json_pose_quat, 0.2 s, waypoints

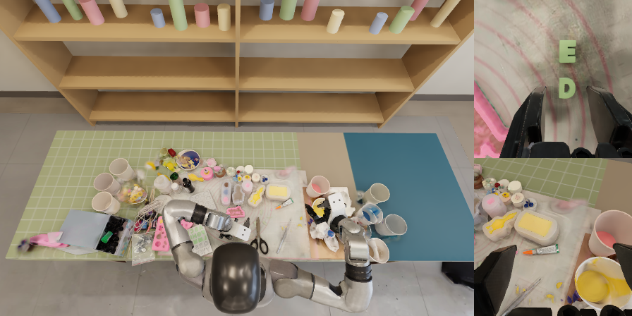R 232 -279 210, 73 31 -61, 35 -94 -5, 81. L 154 17 12, -11 -22 -97, -92 40 1, 32. Camera -11 6 1024, 45 0 -89, 1 -100 1
{"right": {"position": [0.232, -0.279, 0.210], "rotation": [0.100, -0.885, -0.150, -0.429], "gripper": 0.081}, "left": {"position": [0.154, 0.017, 0.012], "rotation": [0.110, 0.545, -0.829, 0.063], "gripper": 0.032}}

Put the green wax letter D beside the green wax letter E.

{"right": {"rotation": [0.100, -0.885, -0.150, -0.428]}, "left": {"position": [0.157, 0.017, 0.037], "rotation": [0.110, 0.547, -0.827, 0.068]}}
